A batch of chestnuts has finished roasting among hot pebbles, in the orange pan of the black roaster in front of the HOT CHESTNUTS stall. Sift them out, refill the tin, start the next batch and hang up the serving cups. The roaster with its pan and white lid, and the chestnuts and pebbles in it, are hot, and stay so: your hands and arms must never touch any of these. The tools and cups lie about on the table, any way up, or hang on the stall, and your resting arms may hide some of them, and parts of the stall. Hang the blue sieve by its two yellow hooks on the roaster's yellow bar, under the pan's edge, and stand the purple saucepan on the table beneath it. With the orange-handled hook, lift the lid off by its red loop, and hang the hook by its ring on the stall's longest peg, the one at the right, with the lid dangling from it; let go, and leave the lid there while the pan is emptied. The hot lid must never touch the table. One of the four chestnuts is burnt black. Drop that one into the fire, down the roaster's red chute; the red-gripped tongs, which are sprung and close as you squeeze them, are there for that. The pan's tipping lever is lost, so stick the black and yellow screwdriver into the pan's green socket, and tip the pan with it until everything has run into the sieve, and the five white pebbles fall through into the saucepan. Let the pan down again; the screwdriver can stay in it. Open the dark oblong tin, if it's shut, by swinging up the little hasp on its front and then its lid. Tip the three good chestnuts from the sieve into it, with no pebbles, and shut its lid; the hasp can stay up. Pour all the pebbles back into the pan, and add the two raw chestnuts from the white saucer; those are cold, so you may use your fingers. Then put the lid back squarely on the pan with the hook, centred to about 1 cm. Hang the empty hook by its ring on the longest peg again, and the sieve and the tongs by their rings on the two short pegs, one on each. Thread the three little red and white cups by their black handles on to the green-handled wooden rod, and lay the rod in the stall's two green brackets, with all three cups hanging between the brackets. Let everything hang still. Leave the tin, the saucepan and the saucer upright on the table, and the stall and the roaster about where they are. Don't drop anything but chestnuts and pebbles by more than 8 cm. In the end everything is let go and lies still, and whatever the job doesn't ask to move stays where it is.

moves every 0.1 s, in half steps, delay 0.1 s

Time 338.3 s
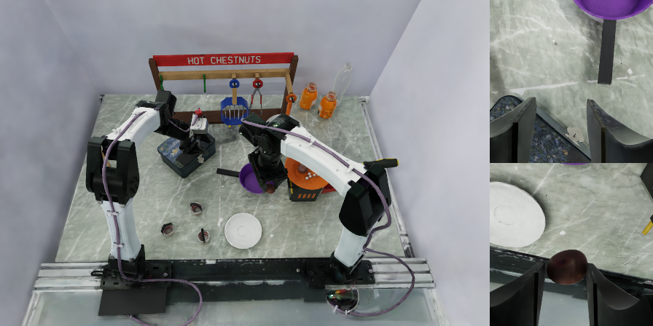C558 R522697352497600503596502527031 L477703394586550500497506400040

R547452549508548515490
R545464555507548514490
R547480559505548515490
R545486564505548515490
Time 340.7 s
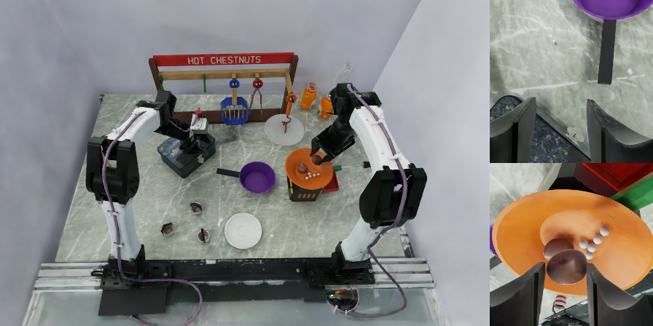C558 R562693378490599509558513420031 L477703394586550500497506400040

R503528500
R504532495498498496490
R504532495
R504526498
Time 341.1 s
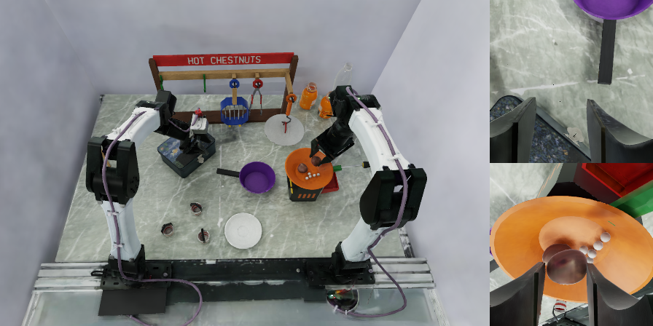C558 R562695378490599509558513420031 L477703394586550500497506400040

R504520498
R504516498
R504516498
R503516497
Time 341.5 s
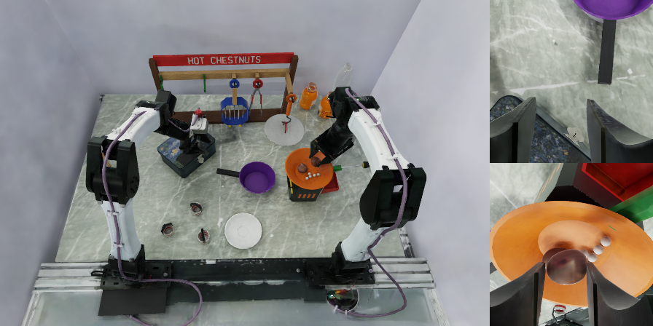C558 R562696378490599509558513420031 L477703394586550500497506400040

R504516495
R504512495
R504508498
R504502501
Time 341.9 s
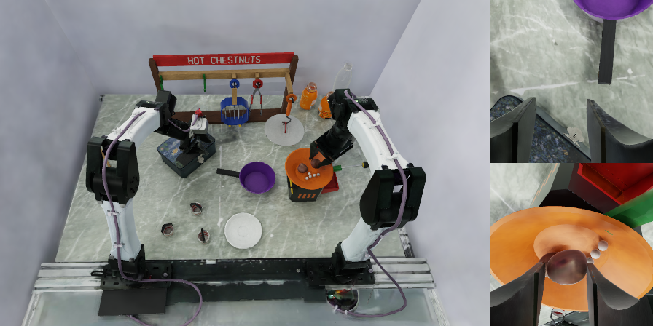C558 R562698378491599509558512420031 L477703394586550500497506400040

hold
hold
hold
hold
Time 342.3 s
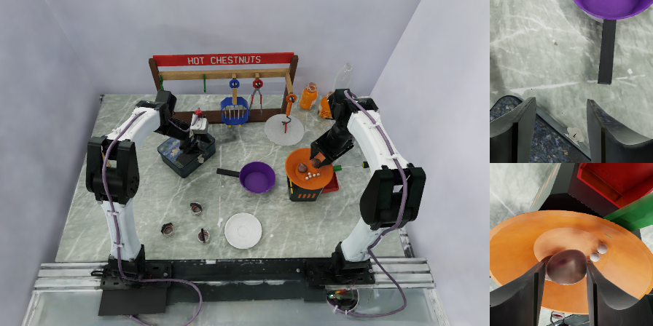C558 R563698378492599509558512420031 L477703394586550500497506400040

R498500499499500502514 L515488492504504495540
R498500499499500502514 L529478482508510494540
R498500496497500500512 L549462468512518489536
R498500493 L564442457517522486510
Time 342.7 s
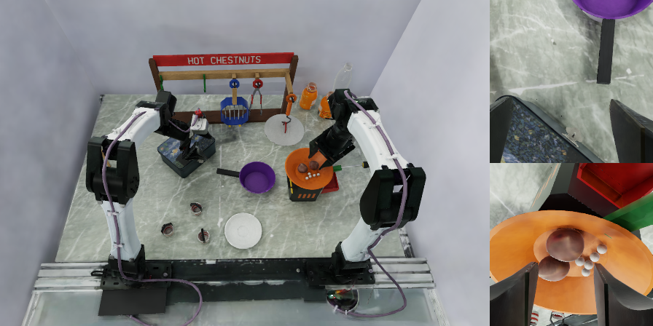C558 R563698378492599509558512420043 L478704393586550499496505400082

R498500493 L562438459517522483506
R501488493 L566424454521524482500
R501476493 L565418456523524480500
R501462493 L572416448523526480500
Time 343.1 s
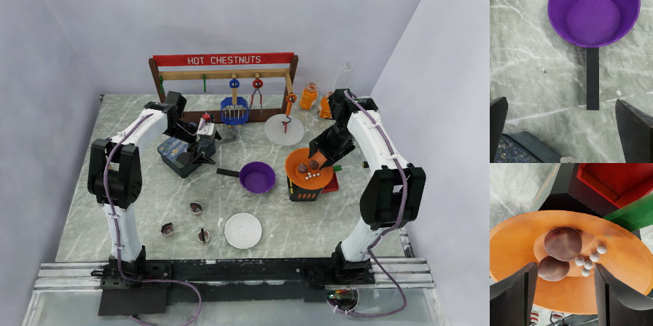C558 R563698378492599509558512420043 L486699388588547493487511401088

R498438506503498500511 L589406434525532477500
R498424514507496498511 L603394425528536474500
R496444520510492495508 L598396427528536474500
R494474519507490492500 L588400436527532475500
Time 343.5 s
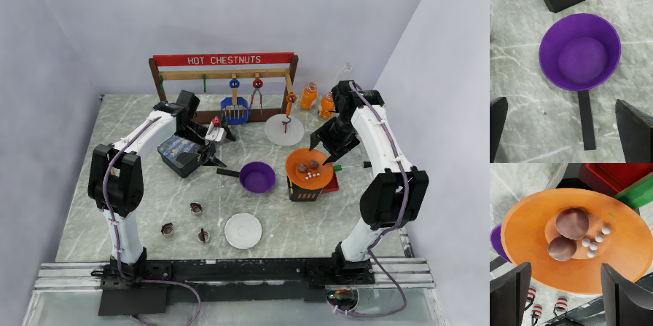C558 R563688379492599514559516421054 L498691379589543484474519405088

R491504519504488490500 L577402448527530475500
R491508516502490491500 L554414468524520479500
R491508529509488489500 L556410466524520479500
R489506543516486488500 L558410458524522479500
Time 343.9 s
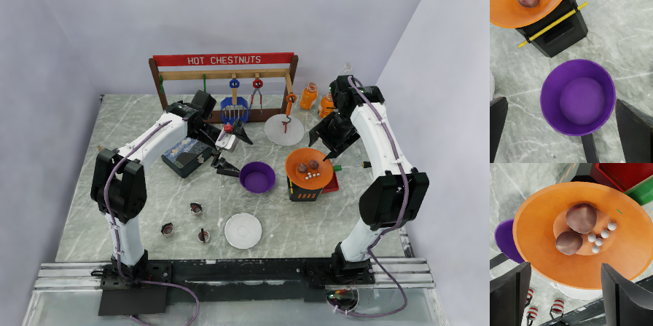C558 R562686380494598516563516424054 L508684371589539475464527411088

R487506555522482487500 L572402451527526475500
R482500566530478484500 L576394447528528474500
R480496575537474482500 L574396448528528474500
R477492578542470479500 L550412464524520479500
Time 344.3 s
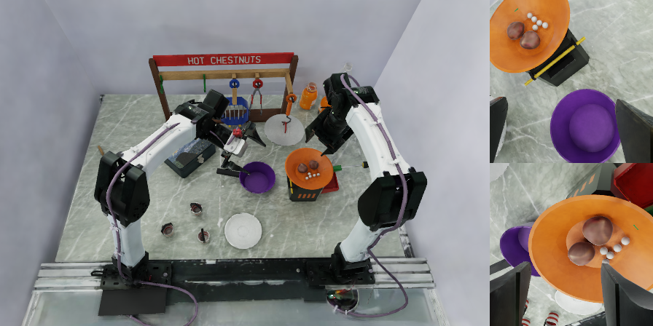C558 R559685385498597526571520432054 L517677365588536468456536418088

R474488578547468477500 L530432478517512483500
R474484575548468478500 L512454486511506488500
R474480575549468477500 L506462490506506490500
R477482572547470480500 L507462492506504490500
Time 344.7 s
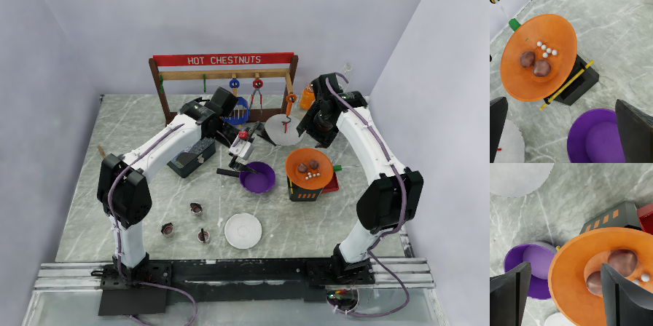C558 R555686392501591542583523448054 L521672362587534465453542422088

R478486568541472480500 L506462490506504490500
R478490568540474482500 L505464491505504491500
R475488568540474482500 L505468494507504492500
R471488573544470480500 L501472498507502492500
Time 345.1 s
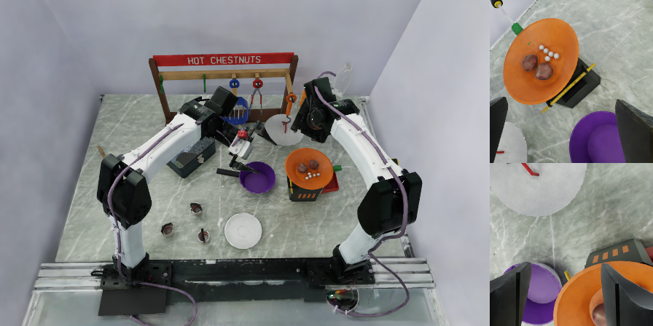C558 R551687398502584555591521464054 L522670361588533465453544423088

R467484577548468478500 L500484497
R467476583552466479500 L498498496
R469468584554468481500 L500506500
R472460574547476485500 L502512501
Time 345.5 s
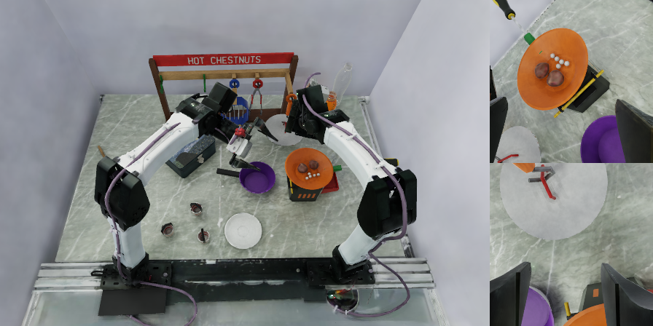C558 R547690404500574567597515482054 L522665361589530465454547425088

R478456568545480488500 L500514503
R479458561540482490500 L500514503
R480468554535484491500 L502514501
R481472547531486492500 L502514501
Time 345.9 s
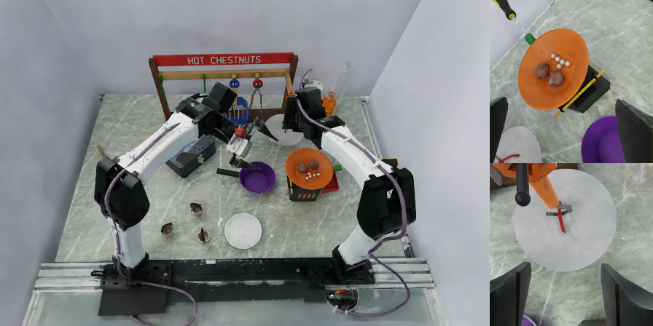C558 R545688410498563577599510495054 L522665361589530465454548425088

R481474540525488495500 L500514500
R483480538524488497500 L500512500
R483488535522488496500 L500508500
R481492537522488496500 L500506503
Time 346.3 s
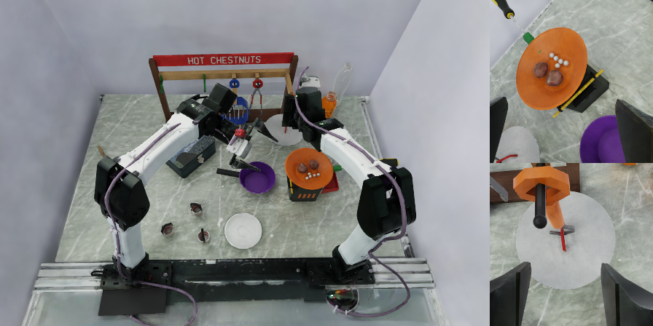C558 R545686414496556582600506501054 L522666361589530465454547425088

R481492534518488497500 L502504501
R482492530514492499500 L502504501
R482494524511494502500 L502504501
R484500521509494502500 L500504503
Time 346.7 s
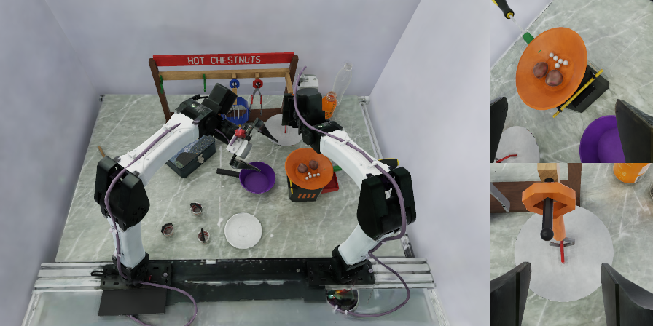C558 R544685416495552585600503504054 L522666361589530465454547425088

R484504518506496502500 L500504503
R486506517506496502500 L500504503
R485508514 L500504503
R489506509 L502504501
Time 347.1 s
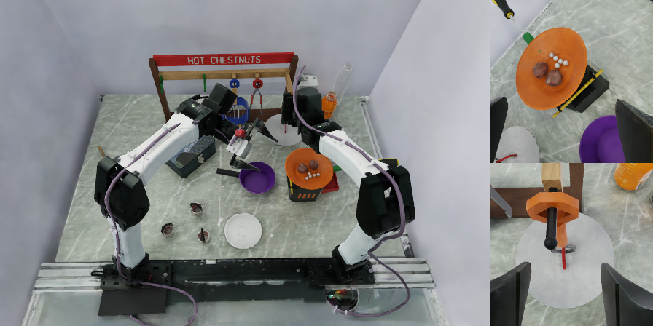C558 R543685417494550587600503505054 L522666361589530465454547425088

R490500505
R494498500
hold
hold
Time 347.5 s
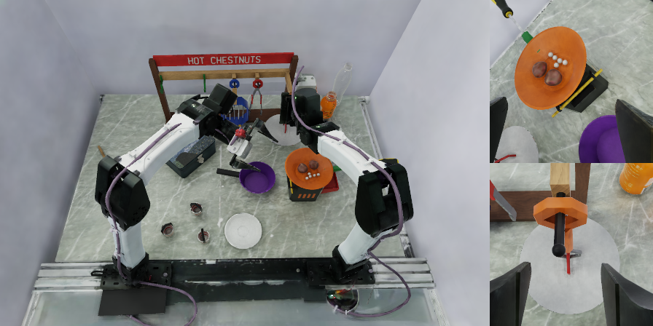C558 R542686418493548587600504506054 L522667361588531465454547425088

hold
hold
R498508511499498502490
R496516523499498502490
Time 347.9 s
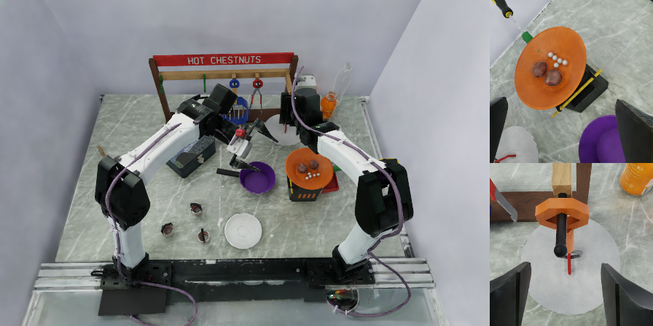C558 R542686418492548587600504507052 L522667361588531465454547425088

R494530540499498502493
R498534548
R499514547
R503496545507500504500
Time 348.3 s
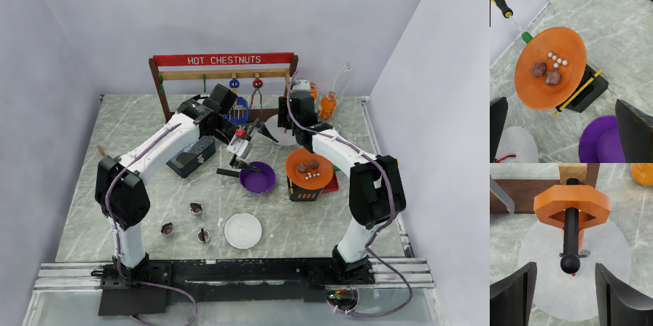C558 R540695421491553584600503508045 L522667361588531465454547425088

R507480543509502505500
R507480541510502504500
R505486536506502502500
R506486529506502502500
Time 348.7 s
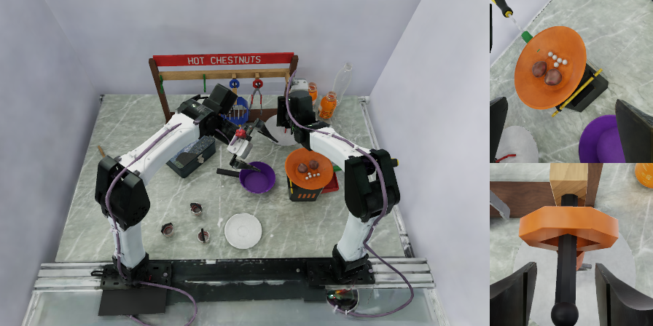C558 R540698424490553584600504509045 L522667361588531465454547425088

R507480525506502502500
R509474521507502501500
R507470519509504502500
R507470519509504502500
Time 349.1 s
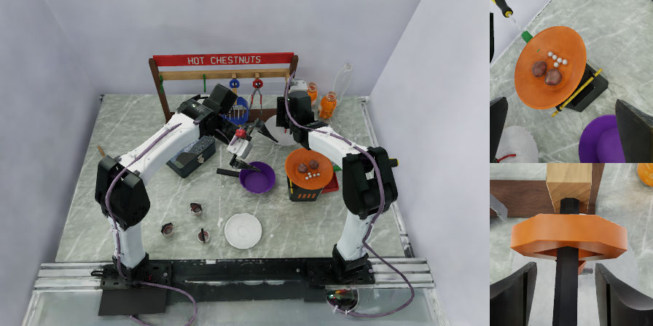C558 R540700425490554584600504509045 L522667361588531465454547425088

R507470519509504502500
R508474518506504502500
R508488509503502500460
R507502501498502499460
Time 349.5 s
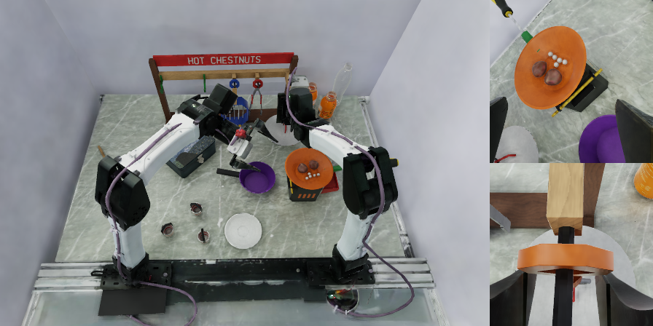C558 R540696428490550586600505508038 L522667361588531465454547425088

R503502497496500499468
R501494496498500499487
R501494496498500499487
R501494496498500499487
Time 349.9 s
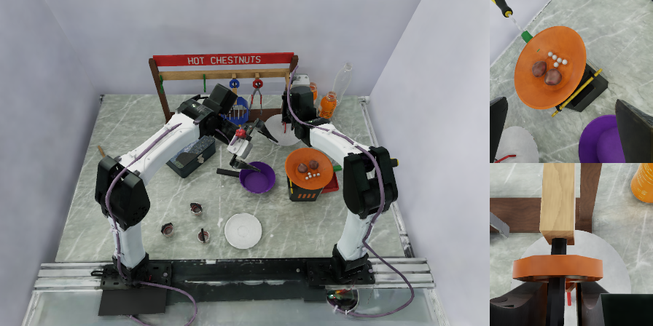C558 R541695428491550586600505508014 L522667361588531465454547425088

R501494496
R501494496
R501494496
R500494497
R500494497
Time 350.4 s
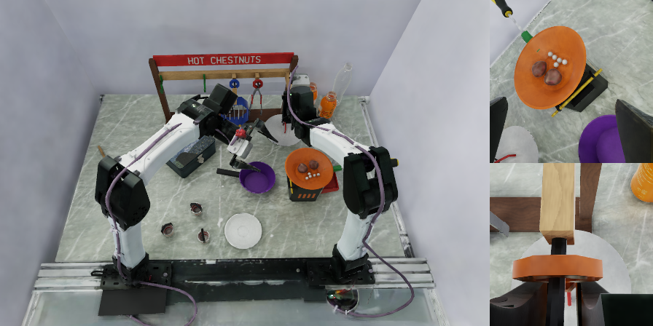C558 R541695428491551586600505508014 L522667361588531465454547425088

R500494497
R500494497
R500494497
R500494497
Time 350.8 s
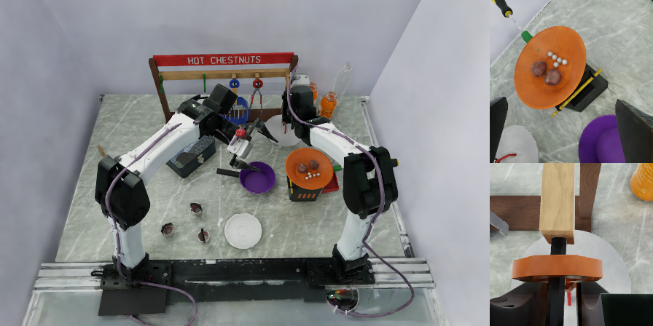C558 R541695428491551585600505508014 L522667361588531465454547425088

R498494499
R498494499
R502486491
R503478484498502499490
R504474474
R505470467
R505470464
R501478459
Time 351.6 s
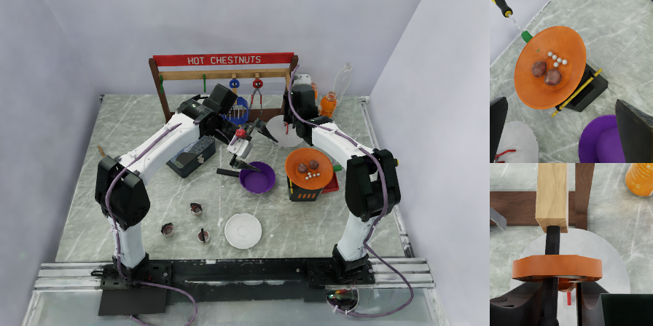C558 R542693426492552585600504507014 L522667361588531465454547425088

R502488452
R506492450
R515492447503506500490
R520490446506508500490
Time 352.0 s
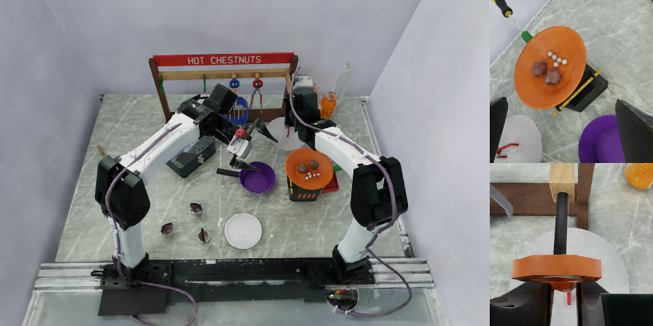C558 R542690420492552585600503508014 L522667361588531465454547425088

R541480459508518499490
R558472473511524496490
R559442493518528500490
R560422502523530501490
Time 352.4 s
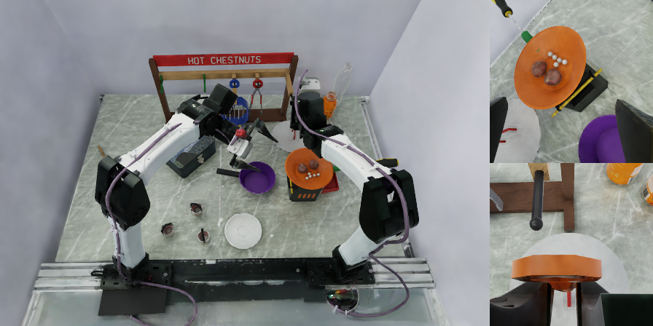C558 R547685414498549587600501502014 L522667361588531465454547425088

R549412492521528503490
R539402486520528504490
R530408462514526505490
R528424440506528505490
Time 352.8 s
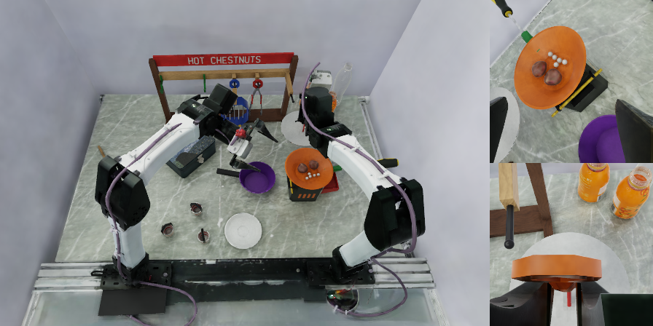C558 R554673414509541591600500490014 L522667361588531465454547425088

R523456416498526506490
R516480405492524506490
R516498400491524508490
R514512398488522508490
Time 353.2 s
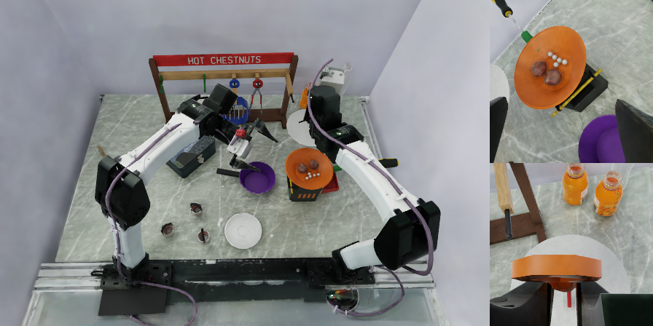C558 R556662403517538591598503480014 L522667361588531465454547425088

R510526397486520507490
R509540404483516504490
R508546409480516501490
R510546413479516497490
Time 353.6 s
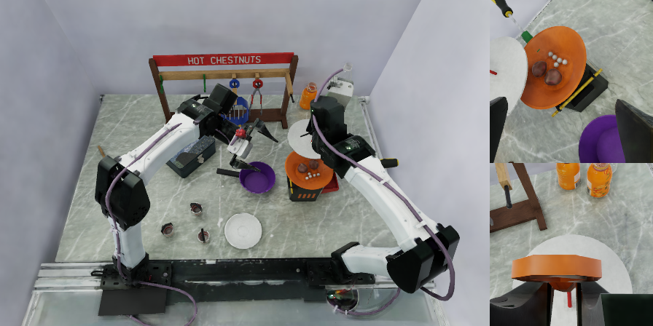C558 R556658389520540589597507475014 L522667361588531465454547425088

R510542437481514497490
R505530446487510497490
R500518455493506499490
R497512463496504499490
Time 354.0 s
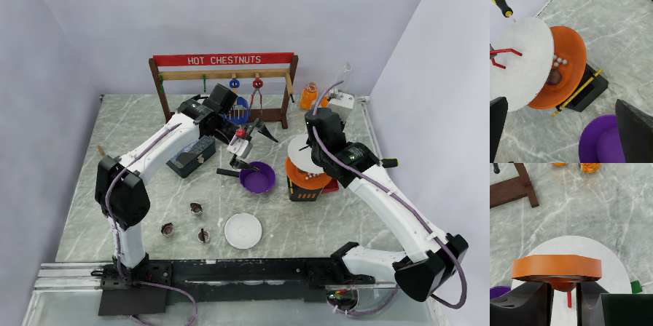C558 R556661379522545586596505472014 L522667361588531465454547425088

R498522475
R505536486497508497490
R504544493497508497490
R505552494494506495490
